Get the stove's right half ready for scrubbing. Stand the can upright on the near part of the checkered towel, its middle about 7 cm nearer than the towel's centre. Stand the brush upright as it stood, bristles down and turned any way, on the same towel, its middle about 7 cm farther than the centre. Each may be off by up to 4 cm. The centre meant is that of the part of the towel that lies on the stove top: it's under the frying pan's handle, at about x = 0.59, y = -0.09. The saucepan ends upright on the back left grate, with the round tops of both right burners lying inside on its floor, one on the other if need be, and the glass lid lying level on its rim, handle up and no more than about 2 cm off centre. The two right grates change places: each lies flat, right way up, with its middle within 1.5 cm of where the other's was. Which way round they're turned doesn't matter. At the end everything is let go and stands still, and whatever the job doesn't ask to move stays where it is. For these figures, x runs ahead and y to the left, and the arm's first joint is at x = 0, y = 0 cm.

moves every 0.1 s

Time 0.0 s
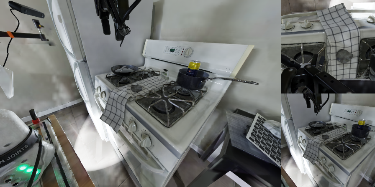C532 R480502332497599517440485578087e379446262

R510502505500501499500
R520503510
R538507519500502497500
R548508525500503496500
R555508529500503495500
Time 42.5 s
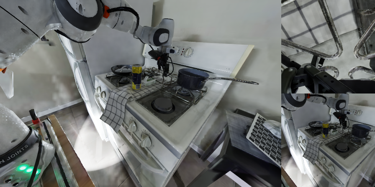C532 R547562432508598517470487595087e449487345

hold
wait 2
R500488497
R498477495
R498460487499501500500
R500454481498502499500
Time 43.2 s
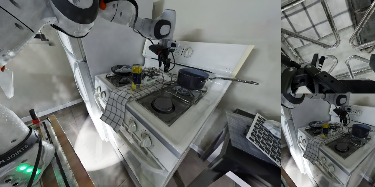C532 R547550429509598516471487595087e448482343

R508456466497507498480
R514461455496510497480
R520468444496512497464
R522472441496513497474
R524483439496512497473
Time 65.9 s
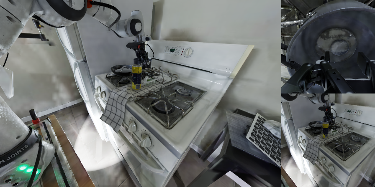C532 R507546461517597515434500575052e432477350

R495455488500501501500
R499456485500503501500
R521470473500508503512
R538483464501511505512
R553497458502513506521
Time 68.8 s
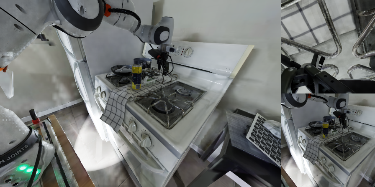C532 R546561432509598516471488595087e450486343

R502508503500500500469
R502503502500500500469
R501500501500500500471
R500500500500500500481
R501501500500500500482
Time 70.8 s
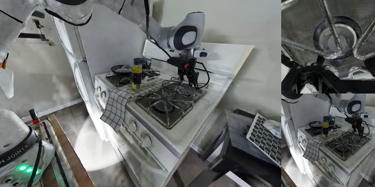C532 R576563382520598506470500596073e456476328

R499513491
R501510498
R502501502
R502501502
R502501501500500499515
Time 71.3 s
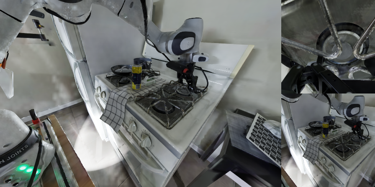C532 R575567380521598506470500595073e456475328

R502501501500500499515
R502501501500500499515
R503501501500500500510
hold
hold
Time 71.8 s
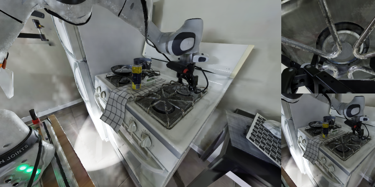C532 R576567380521598506470500595087e456476328

hold
hold
hold
R498488499
R495477498
R487460499500499500500
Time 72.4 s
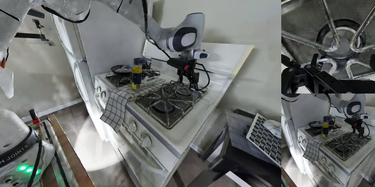C532 R575561380521598507470500595087e454473327

R480453499500497500500
R468451505500494499485
R461453508500491499485
R451457514500488499473
R448459516500487500482
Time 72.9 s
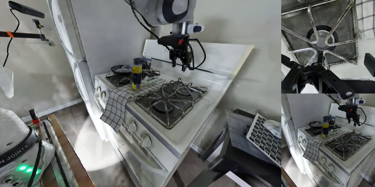C532 R556535386521597511455499589069e439456320

R442466516500487500475
R439472516500486499482
R435484517500486499488
R434491518500486499500
R434498517500486499500
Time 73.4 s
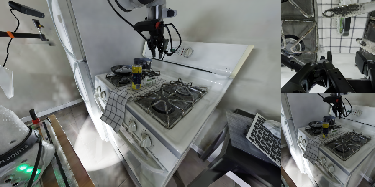C532 R523524396517597516433499575045e422444309

R434500517501487498500
R434504518501488498500
R435506519500489499500
R438512523500491499500
R442515526501493499500
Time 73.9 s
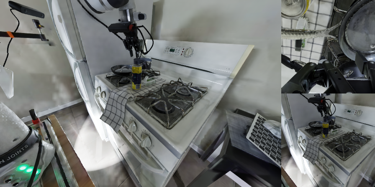C532 R489527408514597520419500559045e410440301

R448521528501495499500
R453524527500497499500
R467520522
R476516518
R491506507
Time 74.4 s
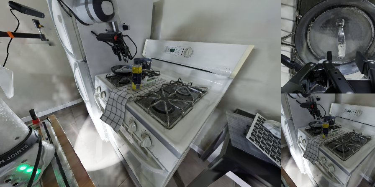C532 R469536420514597521417500556045e409441304

R498501501
R501499498
hold
hold
hold
R501510503500495500500
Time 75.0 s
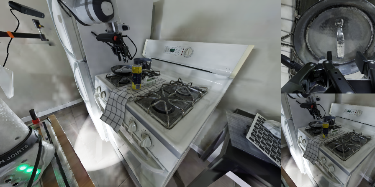C532 R469537420514597521416500555045e409441304

R502520506500492500500
R504528510501492500500
R505529510501493500500
R503522508500496500500
R503517505
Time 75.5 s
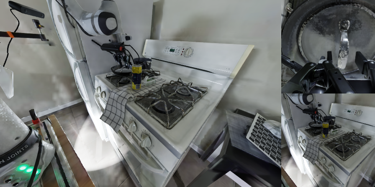C532 R471549423512597523411500545045e412443311

R502507503500500500460
R501502502501500500460
R500499501501500500460
R500500500500500500467
R500501499500500500476
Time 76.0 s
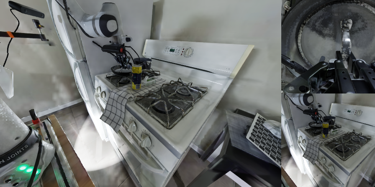C532 R471550424512597523411500545015e413443312

R500500500500500500485
R500500500500500500485
R500488500500500500485
R500477500
R501457500
R501448501
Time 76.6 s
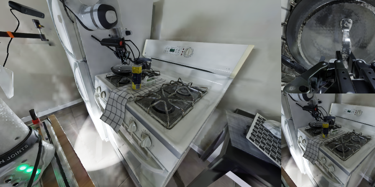C532 R471539424512596523411500546015e412442310

R513452514
R524462526501500500490
R538483540502500499490
R543495545503500499490
R544500547
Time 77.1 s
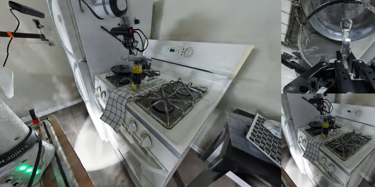C532 R487527440514596526411500546015e418448320

R543497548503500499490
R542495546
R541496545503499499490
R531503534
R521509524
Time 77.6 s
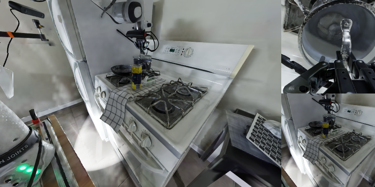C532 R506528461515594530411500546015e431464339

R506512509
R501509503
R498505496
R497501494500500500490
R497502494497500501490
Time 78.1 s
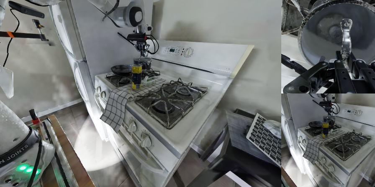C532 R506532461515595529411500545015e432467341

R499502498496500502490
R500502500495500502490
R501502501496500502490
R501501501497500501530
R501501501499501501530
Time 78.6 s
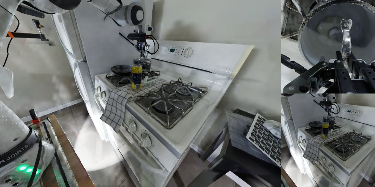C532 R506533460512597523411500545020e434471344

R501502501500501500529
R501501500500500500521
R501500500500500500513
hold
hold
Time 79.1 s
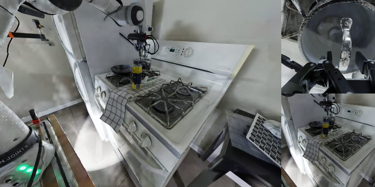C532 R506533460512597523411500546045e434471344

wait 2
R499491498
R498482496
R493467490
R490461486
R481460479500500500515
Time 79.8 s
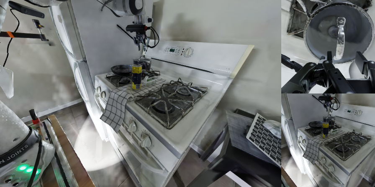C532 R503519456512597523411500546046e431465339

R475465475500500500515
R468473470500500500531
R466477469500500499522
R472486475500500499527
R479490482500500499522
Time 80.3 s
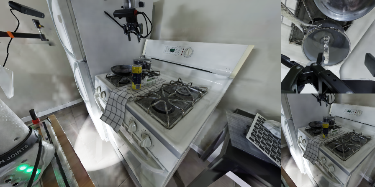C532 R488506443512597523411500545078e421450325

R492497492500500500513
R499501498500500500505
hold
hold
hold
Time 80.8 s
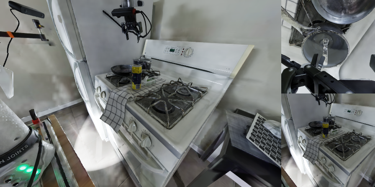C532 R487505442512597523411500545087e420449323

hold
hold
hold
hold
hold
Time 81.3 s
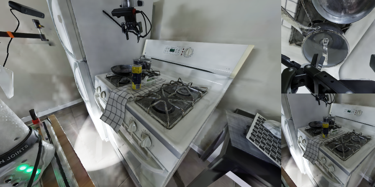C532 R487505442512597523411500545087e420449323

hold
hold
hold
hold
hold
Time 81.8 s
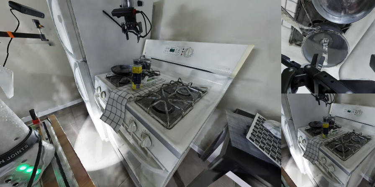C532 R487505442512597523411500545087e420449323

done
